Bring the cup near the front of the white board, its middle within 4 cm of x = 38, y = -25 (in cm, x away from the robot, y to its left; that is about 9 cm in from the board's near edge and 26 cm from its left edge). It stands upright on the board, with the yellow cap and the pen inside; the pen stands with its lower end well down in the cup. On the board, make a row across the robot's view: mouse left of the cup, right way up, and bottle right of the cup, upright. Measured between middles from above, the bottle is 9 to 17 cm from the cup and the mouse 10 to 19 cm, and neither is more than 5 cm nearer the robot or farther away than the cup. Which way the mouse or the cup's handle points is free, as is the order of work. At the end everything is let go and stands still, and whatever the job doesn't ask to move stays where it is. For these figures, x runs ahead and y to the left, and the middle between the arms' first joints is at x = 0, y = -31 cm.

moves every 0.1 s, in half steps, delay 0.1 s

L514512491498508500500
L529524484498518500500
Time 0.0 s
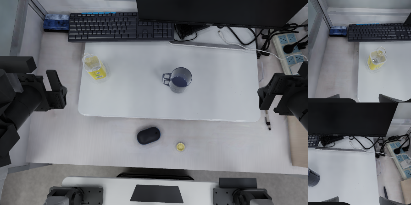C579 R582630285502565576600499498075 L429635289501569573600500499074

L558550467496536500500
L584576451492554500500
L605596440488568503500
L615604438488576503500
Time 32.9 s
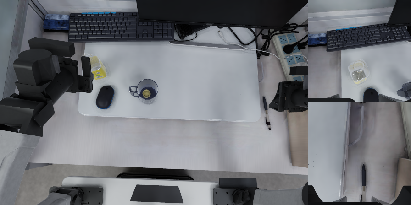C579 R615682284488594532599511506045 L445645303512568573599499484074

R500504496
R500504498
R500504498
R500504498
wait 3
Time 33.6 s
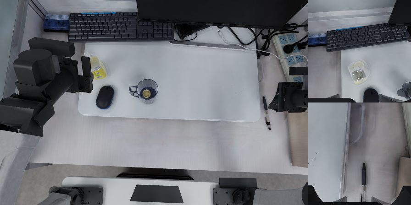C579 R615682283488594531599511506045 L445645303512568573599499484074

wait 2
L503498514500500500483
L504496530500500500483
L507500560500500500495
L510502578500500500506
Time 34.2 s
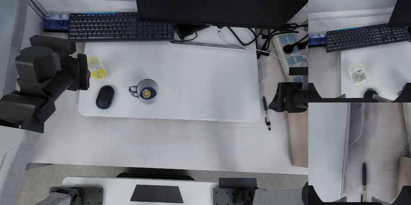C579 R615682283488594531599511506045 L445645306512568572599499484055

L510514576
L510524566
L509524548
L508514542
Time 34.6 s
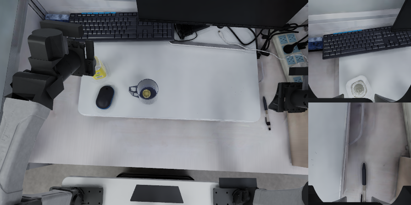C579 R615682283488594531599511506045 L447650317512570570599499484057

L506498532508500500500
L503486524510500499500
L503480518510500499500
L501482516508500500500
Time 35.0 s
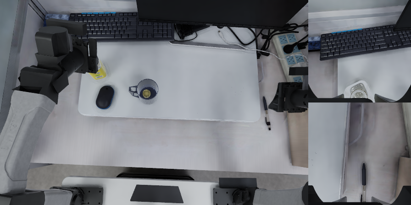C579 R615682283488594531599511506045 L448653320512571570599499484057

L501484512506500500500
L501484512506500500500
L501490510
L500496506
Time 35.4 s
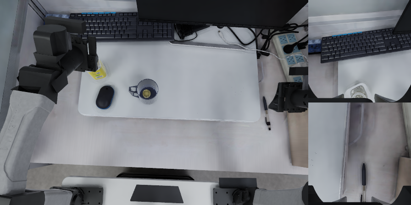C579 R615682283488594532599511506045 L448651321512568572599499484057

hold
hold
hold
hold
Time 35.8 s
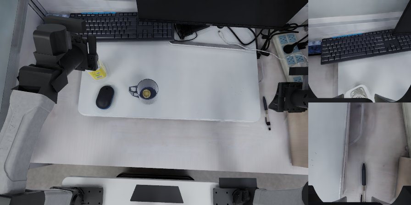C579 R615682283488594532599511506045 L448651321512568572599499484057

hold
hold
L500500500500500500460
L500500500500500500460
L500500500500500500460
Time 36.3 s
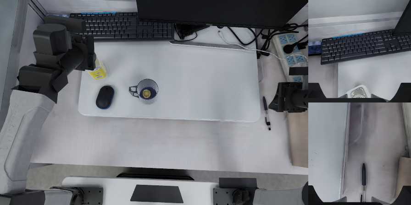C579 R615682283488594532599511506045 L448651322512568572599500484034

L500500500500500500476
L500500498500500500477
L500500498500500500477
L500500500500500500477
L500482500
L500462500
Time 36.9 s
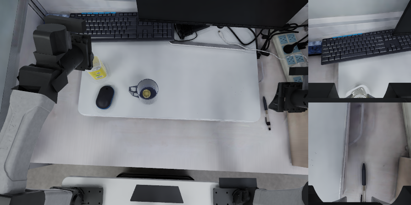C579 R615682283488594532599511506045 L448651322512568572599500484023

L499428482
L496396464
L492382426502502498490
L488378392
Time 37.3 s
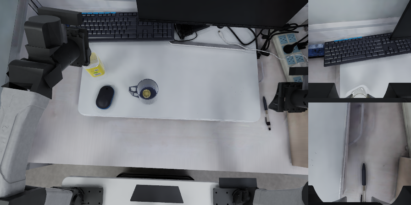C579 R615682283488594532599511506045 L448639321512568573599500484023

L495380362498506500490
L504376348498510500490
L536384352500516500490
L564402354500522500490
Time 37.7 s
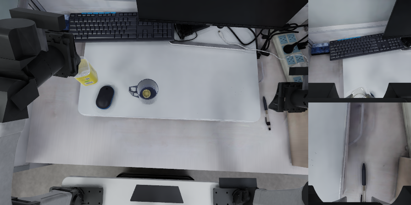C579 R615682283488594532599511506045 L448621303514567573598500481023

L597436369496528500490
L614460384494530500490
L623480407494528500490
L626488427496526500490
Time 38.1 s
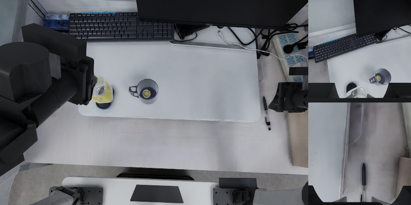C579 R615682283488594532599511506045 L466612288528567569593500462023

L627496445496524500490
L632502459496522500490
L635512469498522500490
L635516475498522500490
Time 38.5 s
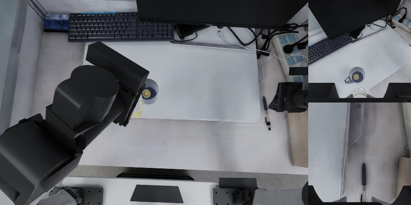C579 R615682283488594532599511506045 L491612278541568561583500444023

L628530497500520498490
L625540519502520496490
L605560552502514496490
L594570575504512494490
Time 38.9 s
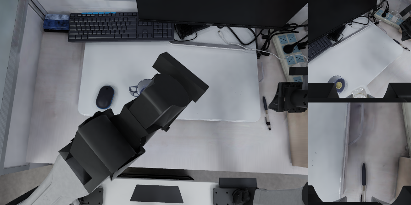C579 R615682283488594532599511506045 L513621277547571552574500433023

L579572594507510490490
L564574605509508489490
L549570600509506489490
L545568592509506489490
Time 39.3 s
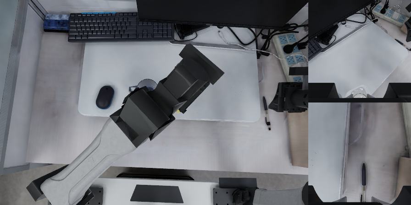C579 R615682283488594532599511506045 L523636289548572549572500431023

L535556562510506491490
L528546539508506492490
L521528521508504492490
L517516515507504490490
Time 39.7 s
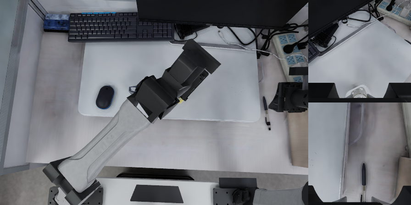C579 R615682283488594532599511506045 L527649298548572549571500430023

L511498511507502490490
L502498504504502494490
hold
L496498498
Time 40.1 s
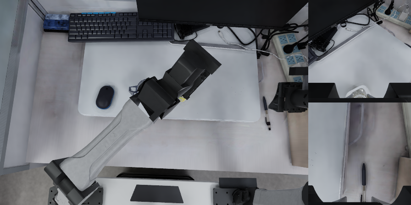C579 R615682283488594532599511506045 L529651300551569551571500429023

L494498496
L494498496
L494498496
L494498496
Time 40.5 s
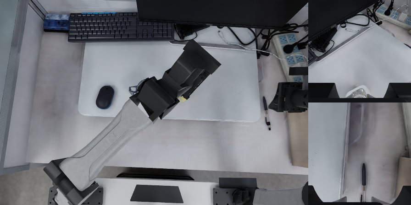C579 R615682283488594532599511506045 L529651300552568551570499429023

L496500496
L496498496
L496498496
L496500496
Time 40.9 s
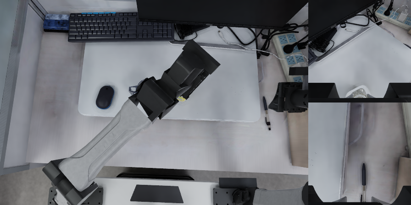C579 R615682283488594532599511506045 L529651300552568551570499429023

L496498496
L496498496
L496500496
L496500498
L496500498
L498500498
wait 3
R501514514500500500487 L498500498500500500537
R501530526500502500487 L498500498500500500537
R502554544 L498500500500500500534
R503568556 L502496504502500500513
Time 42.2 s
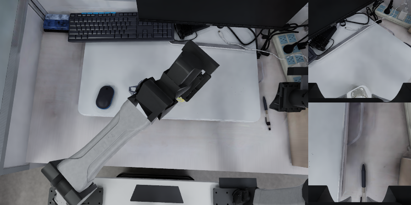C579 R615686284487595530599512505031 L528651299552569550570499429054

R505562550506502498500 L492486492
R508548538508502496500 L479474481
R509532528510502495500 L442464463502492498500
R507528518508502496500 L411454455502486500500
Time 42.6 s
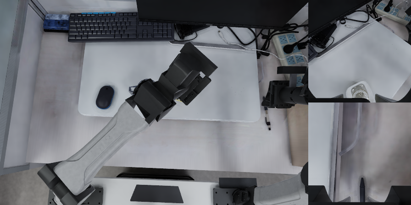C579 R615697289487595529599512506031 L525650297551570549570499429060

R503520514506502496500 L378464460500474500500
R503510510 L358476473498464500500
R503502510 L345502482494454504500
R501502510 L343516484490450507500
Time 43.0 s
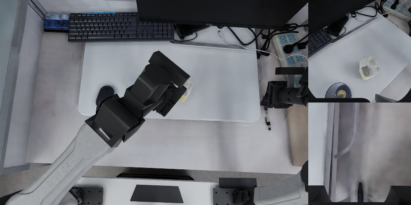C579 R615700290487594530599511505031 L505643289545571554577500436060

R503502510 L345524482488450507500
R503502510 L343524478488452505500
R503502510 L341522476488452505500
R502502508 L342518474488452505500
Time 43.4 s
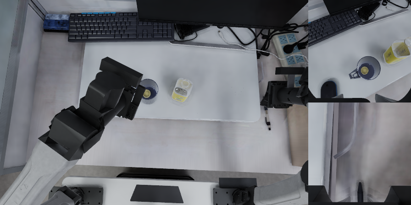C579 R615700290488595530599511505031 L478645285529575560590500457060

R500502508 L344518474486452505500
R500502508 L346522472486454503500
R502502508 L346526472484456503500
R500502508 L352526470484458501500
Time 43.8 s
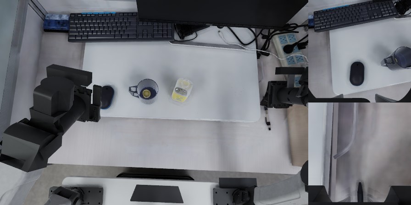C579 R615700290488595530599511504031 L450646281511578562598500483060

R500502508 L374522473484466501500
R500502508 L395522476486474499500
R500502508 L425520482488484499500
R500502508 L445518487490490499500
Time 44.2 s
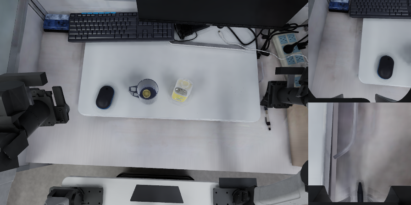C579 R615700290488595530599511504031 L425648276495582557600500508060

R500502508 L476514495494498498500
R500502508 L494512500
R500502508 L504510504
R502502508 L504508506
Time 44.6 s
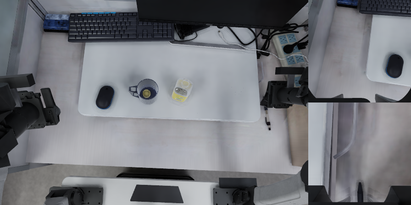C579 R615700290488595530599511504031 L421649274494583555599500510060

R500502508 L502508506
R500502508 L502508506
R500502508 L502508506
R500502508 L502506506
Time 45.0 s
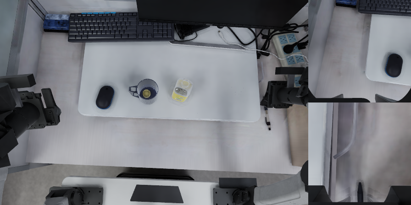C579 R615700290488595530599511504031 L422649274495583555600500509060

R500502508 L500504506
R502502508 L500504506
R500502508 L500504506
R500502508 L500502504
R500502508 L500500504
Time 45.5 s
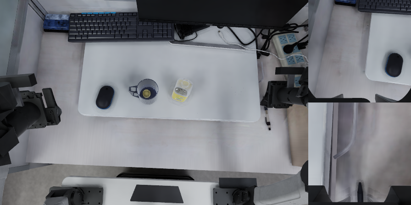C579 R615700290488595530599511504031 L422650274495584554600500509060

R500502508 L500498504
R500502508
R500502508
R500502508504498500469
R500504508504498500469
R498502506502498500482
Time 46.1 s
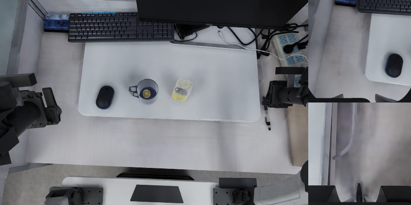C579 R616700290489594531599510504013 L422650275495584555600500509060

R498502504500498502492
R498478502500498502492
R498456502500498502492
R498408502
R498362504
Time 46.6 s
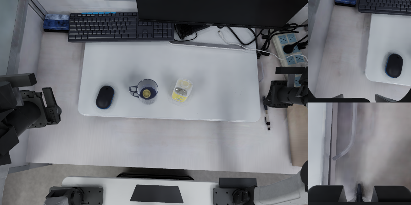C579 R616699290489594531599510504008 L422650275495584555600500509060

R468330500510498499492
R435318487518498499492
R386342468526496503493
R358374462532496504493
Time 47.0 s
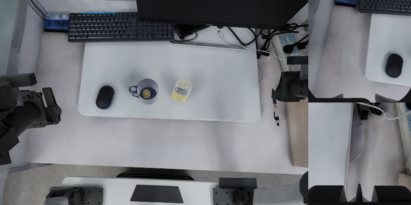C579 R609674293491591541599506508008 L422650275495584555600500509060

R344406460534498508493
R344418472538500508492
R351414494544504508493
R358408506550506505493
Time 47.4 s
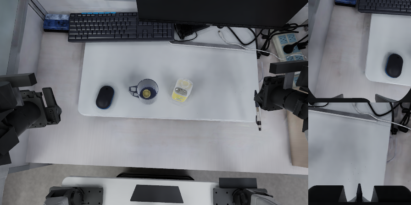C579 R585663287485583553598507516008 L422650275495584555600500509060

R363406513552508507493
R365406519552510507492
R369406525553512509492
R371406531553514509493
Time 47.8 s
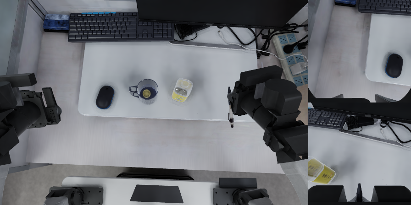C579 R557652287479567571597504525008 L422650275495584555600500509060

R376404535553514511493
R380400540555514513493
R381398550553512513493
R377392559555512515493
